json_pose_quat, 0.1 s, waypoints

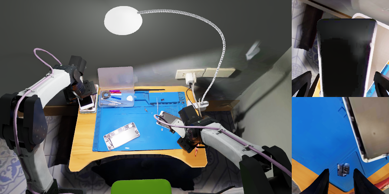R 237 -206 18, 8 4 -100, 74 -67 3, 32. L 436 281 43, 14 7 -99, 42 -91 -1, 85. Camera 19 -34 834, 47 2 -88, 3 -100 0
{"right": {"position": [0.237, -0.206, 0.018], "rotation": [0.001, -0.913, -0.405, -0.042], "gripper": 0.032}, "left": {"position": [0.436, 0.281, 0.043], "rotation": [0.020, -0.973, -0.216, -0.074], "gripper": 0.085}}

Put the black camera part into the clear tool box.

{"right": {"position": [0.240, -0.204, 0.017], "rotation": [0.002, -0.914, -0.403, -0.044]}, "left": {"position": [0.439, 0.281, 0.042], "rotation": [0.020, -0.975, -0.210, -0.075]}}
